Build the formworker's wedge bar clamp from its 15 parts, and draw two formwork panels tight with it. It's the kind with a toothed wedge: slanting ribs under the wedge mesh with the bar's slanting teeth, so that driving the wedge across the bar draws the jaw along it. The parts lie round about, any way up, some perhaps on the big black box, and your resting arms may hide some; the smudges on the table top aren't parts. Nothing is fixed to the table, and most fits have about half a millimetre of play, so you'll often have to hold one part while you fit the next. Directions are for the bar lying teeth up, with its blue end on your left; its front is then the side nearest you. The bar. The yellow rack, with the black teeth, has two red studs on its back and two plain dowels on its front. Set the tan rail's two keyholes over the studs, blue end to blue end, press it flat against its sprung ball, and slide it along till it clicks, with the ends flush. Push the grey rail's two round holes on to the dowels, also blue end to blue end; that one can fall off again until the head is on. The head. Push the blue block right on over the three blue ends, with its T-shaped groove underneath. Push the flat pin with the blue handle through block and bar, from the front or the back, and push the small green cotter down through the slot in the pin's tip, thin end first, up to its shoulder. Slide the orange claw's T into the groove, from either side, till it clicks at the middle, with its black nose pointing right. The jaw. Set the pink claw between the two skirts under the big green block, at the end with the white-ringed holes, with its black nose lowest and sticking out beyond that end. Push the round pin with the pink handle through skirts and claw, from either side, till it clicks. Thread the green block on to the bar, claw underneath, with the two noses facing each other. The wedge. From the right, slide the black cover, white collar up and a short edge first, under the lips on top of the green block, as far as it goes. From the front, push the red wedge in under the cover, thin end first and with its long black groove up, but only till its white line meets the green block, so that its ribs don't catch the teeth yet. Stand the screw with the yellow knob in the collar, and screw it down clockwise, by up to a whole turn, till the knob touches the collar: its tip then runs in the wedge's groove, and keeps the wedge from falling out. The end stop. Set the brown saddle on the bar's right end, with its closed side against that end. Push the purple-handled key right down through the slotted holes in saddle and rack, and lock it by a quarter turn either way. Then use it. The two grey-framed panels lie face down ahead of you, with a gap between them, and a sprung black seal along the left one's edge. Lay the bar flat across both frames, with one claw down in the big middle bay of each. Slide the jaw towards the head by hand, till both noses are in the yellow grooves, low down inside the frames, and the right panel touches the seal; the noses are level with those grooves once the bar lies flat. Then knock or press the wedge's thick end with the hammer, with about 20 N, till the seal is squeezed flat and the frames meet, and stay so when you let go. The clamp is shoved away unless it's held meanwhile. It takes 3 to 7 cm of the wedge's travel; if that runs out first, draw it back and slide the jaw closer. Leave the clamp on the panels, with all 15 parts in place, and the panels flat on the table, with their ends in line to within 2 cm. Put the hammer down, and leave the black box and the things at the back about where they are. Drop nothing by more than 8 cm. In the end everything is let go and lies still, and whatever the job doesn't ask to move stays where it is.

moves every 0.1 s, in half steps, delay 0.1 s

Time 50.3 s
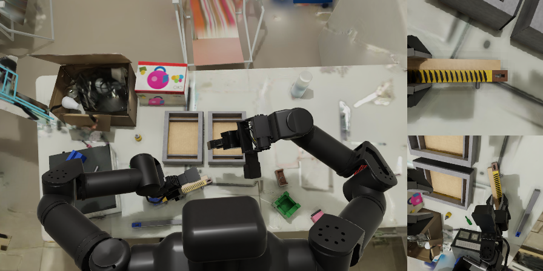C571 R504761331439579507423442474030e607723289 L473826305524597509537499407034e399721282

L499500502500500500490
R501530494498498495470
R505560487497494489470 L500500500500500500504
R503574479493494487482
R500548487495496493500
R500548487495496493500
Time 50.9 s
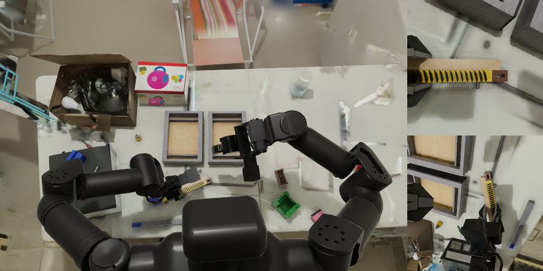C571 R505771329444583504420447473000e605725289 L473826305524597509537500407034e399721282

R500560487496494491500
R500572479494492490500
R500546487495496493500
R500548487495496493500 L500500500500500500490
R501562485496494491500 L500500500500500500504
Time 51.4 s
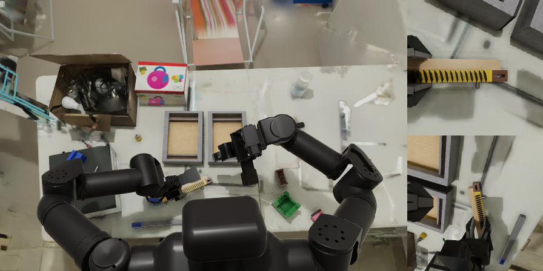C571 R506785326451587499417453471000e601729289 L473826305524597509537500407034e399721282

R503572479494494490500
R500546484495496493500 L500500500500500500490
R499546486495496493500 L500500500500500500504
R501560485496494491500
R503568481494494490500 L500500500500500500490
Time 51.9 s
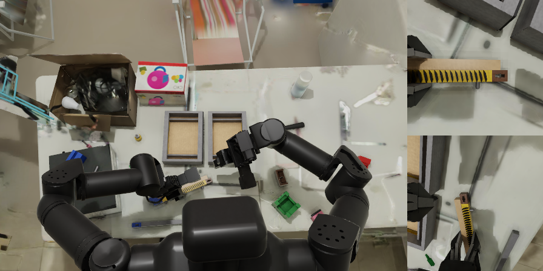C571 R507800323458591494415459469000e596732290 L473826305524597509537500407034e399721282

R500548487495496493500
R500538488497496494500 L500500500500500500504
R499536490497496494500
R499534490497496494500
R498528492
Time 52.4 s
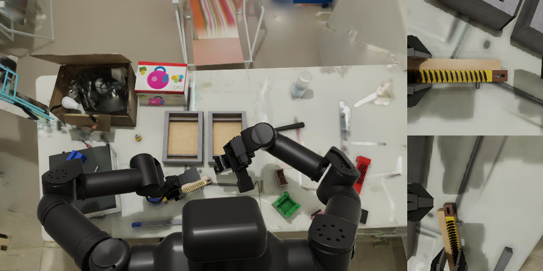C571 R508812319465593489413464467000e591734291 L473826305524597509537500407034e399721282

R498522495499498497500
R498518495 L500500500500500500490
R497514494498498499500 L500500500500500500504
R498514495
R498514495499498497500 L500500500500500500490
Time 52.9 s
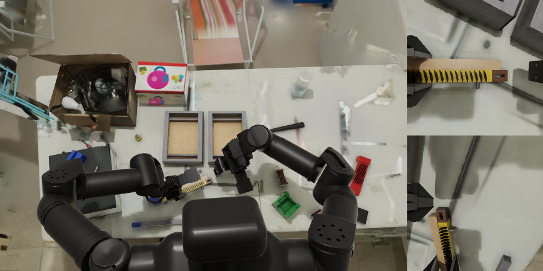C571 R508816319467594488413465466000e589735291 L473826305524597509537500407034e399721282

R498514495
R497512494 L500500500500500500504
R497506496
R497502496
hold
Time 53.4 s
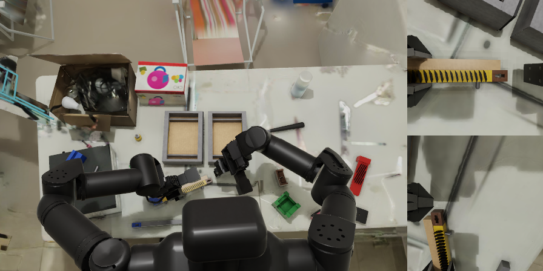C571 R509819318469594488412467465000e587736291 L473826305524597509537500407034e399721282

hold
L500500500500500500490
L500500500500500500504
R489520496500500500507 L500500500500500500507
R478540495
R474532488
R477512488
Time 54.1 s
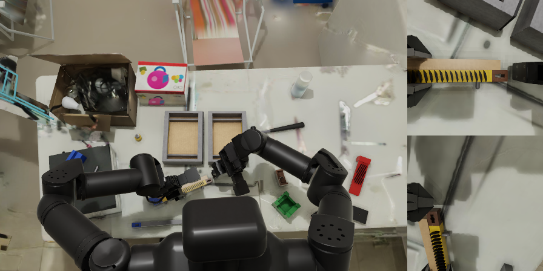C571 R506823317469594488413466465000e584738291 L473826305524597509537500407034e399721282

R476502489
R473500487
R464498483
R459498480497498505500
R468496483497498505500
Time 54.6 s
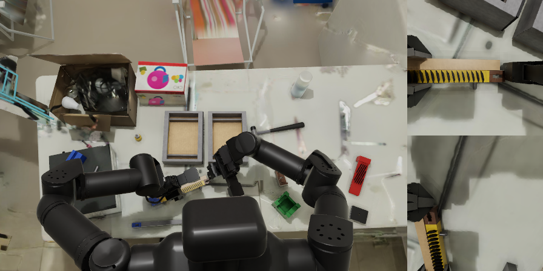C571 R502825316470595489412468465000e581739291 L472826305524597509537500407034e398721282

R482496488 L506498501
R495486493 L506498501
R500478496 L506498501
R503478499 L506498501
R505482503 L504500502
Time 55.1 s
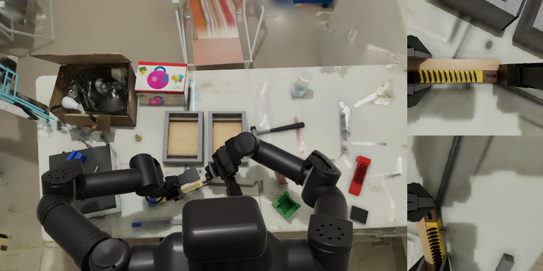C571 R500823315469594488412467465000e581739291 L472826304524597509537500407034e398721282

R508484507
R511486508
R510488507
R510488507
R508488507
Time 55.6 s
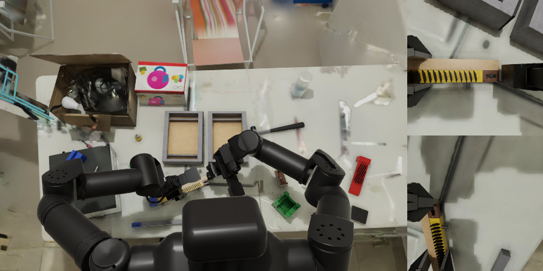C571 R501820315468594487413466465000e583738291 L473826305525596509537499407034e399721282

R505492507
R503498506
R503498504
R503498504
R503498504
R503500504
R503500504
R503498504
R503498504
R503500504
R503500504
R503498504
R503498504
R503500504 L500500500500500500515
R503500504 L500500500500500500515
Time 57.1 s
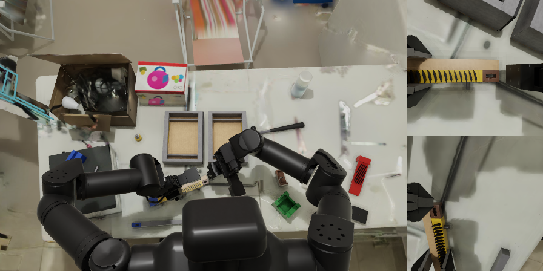C571 R502818315468594487413466465000e584738291 L473826305524597509537500407034e399721282

R503498504 L500500500500500500511
R503498504
R503500504
R503500504
R503500504
R503498504 L488462493
R503498504 L478426486499502502500
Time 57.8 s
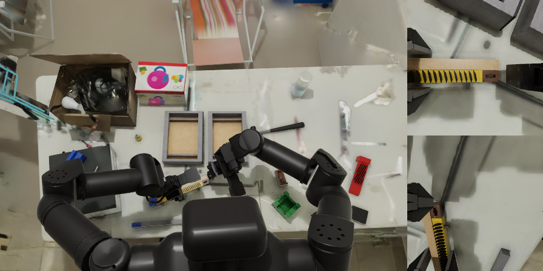C571 R502818315468594487413466465000e584738291 L473826305524597509537500407048e399721282

R503500504 L471442473501510507500
R503500504 L465476456500518513500
L471496457496514511500
L473498458498510508484
L463498450498512508484
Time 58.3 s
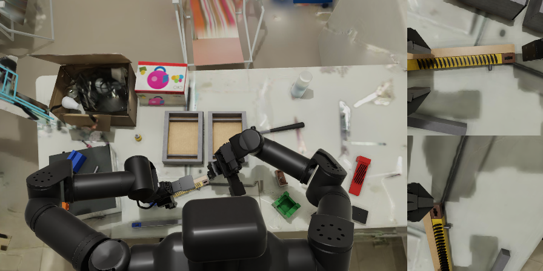C571 R502818315468594487413466465000e584738291 L464816296517598505528500404046e393714279

L461500442497512510489
L462500445497512510500
L464500444498512508500
L466500450498512508500
L478500465497508505500
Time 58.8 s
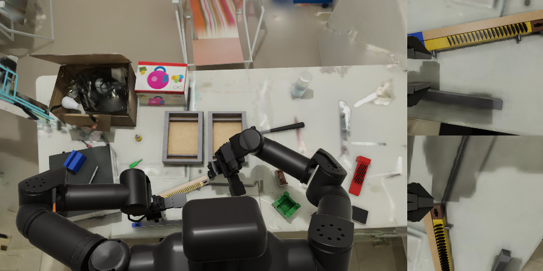C571 R502818315468594487413466465000e584738291 L455816283510599503519501402033e389712274

L485504474497506505500
L486506476499508506500
L487508477497508505500
L491508479498508504500
L491506484500506504500
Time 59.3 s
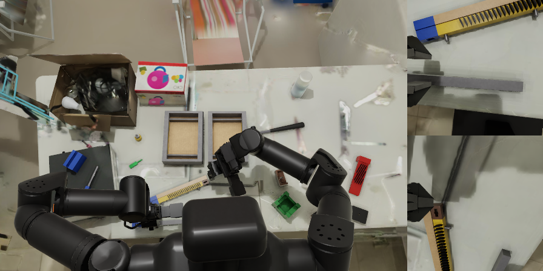C571 R502818316469594487413466465000e584738291 L450818276504600500511500401033e388712273

L492504485
L496504486499504502500
L496504486499506502500
L496504486
L497502489499504502500
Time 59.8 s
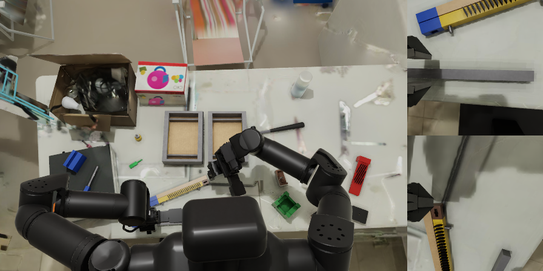C571 R502818316469594487413466465000e584738291 L448819273501600500507500400033e388712273

L498500495e504498509
hold
hold
hold
hold
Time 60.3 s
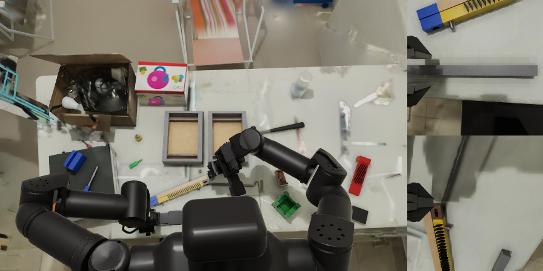C571 R502818316469594487413466465000e584738291 L447819272500600500506500400033e388712274

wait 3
L502526501
L504548502
L500536496
L498512495497498501467
L499502497498498499467
L500500500500500500479
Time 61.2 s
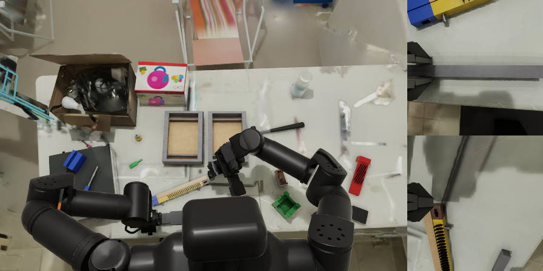C571 R502818316469594487413466465000e584738291 L448826272500600499507499400018e390715275

L500500500500500500485
L500500500500500500485
L500500500500500500485
L500456500
L500410500
L505434507
L504478509
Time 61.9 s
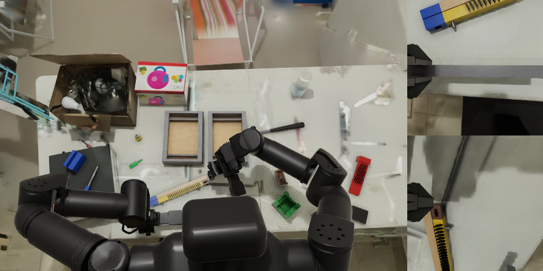C571 R502818316469594487413466465000e584738291 L447817271500600498507498400016e388711274

hold
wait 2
R503494499493514501530
R505490498487530502530
R509492496486536504521
R509494491484536505505
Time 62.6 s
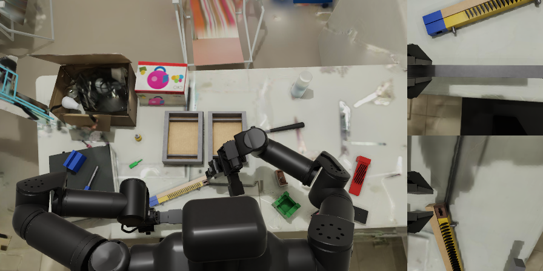C571 R503817316466593487410464476025e586738289 L448814272500600499507499400016e387710273

R509492491484536505500
R508492493485536503500
R508492493485536503500
R507492492485536503500
R507492490485534503500
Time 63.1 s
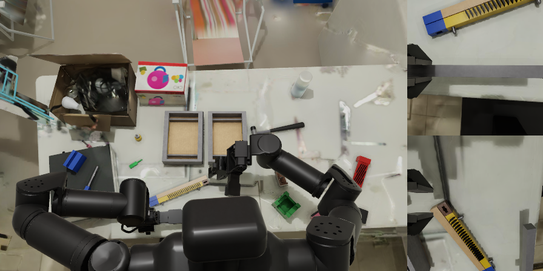C571 R505814316459590487409460512029e594742281 L448814272500600499507499400016e387710273

R507490490484534505500
R508490493482536504500 Le503494511
R509492491482534504500 Le503492511
R507492490482534504500
R509492491482534504500
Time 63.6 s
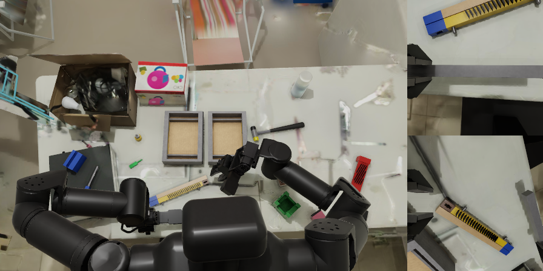C571 R507811316452587489420461546029e599744271 L447814272500600499507499400016e388709274

R507490492481534506500
R507490492479534505500
R507492492479532505500
R507490492479532505500
R509490491479532505500
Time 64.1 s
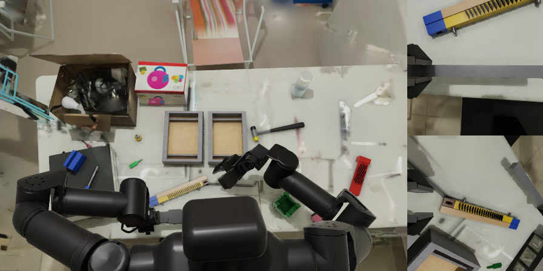C571 R509808315445583491443470577029e602746262 L447814272500600499507499400016e388709274

R507490490479532505500
R508492493479532505500
R506490494478532506500
R504488493477532508500
R504488493477530508500
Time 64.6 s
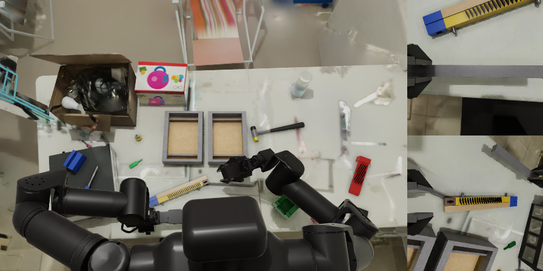C571 R512806315439579493470485594029e602748255 L447814272500600499507499400016e388709275

R503490495481526506500 L520484518505506496490
R500492496484520505500 L537468536507514490490
R500492496484518505500 L548460546510516490490e512474532
R500494496489512503500 L531474531508510493490
R498494495489512503500 L531472531507512492490
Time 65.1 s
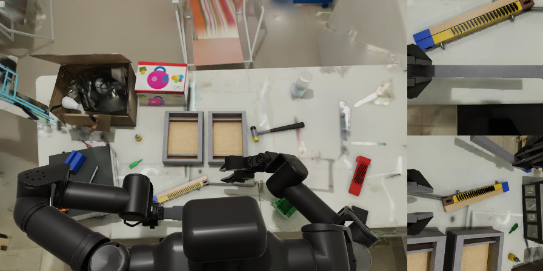C571 R514803315434575494491499600029e601749250 L454809279506600504499504400016e389706279

R501494494485518503500 L538466534507514490490
R501492494484520505500 L549460547511516488490
R498494495491512504500 L534472530507512492490
R500494496488512505500 L533476532508512493490
R502492496484518505500 L543474537509516491490
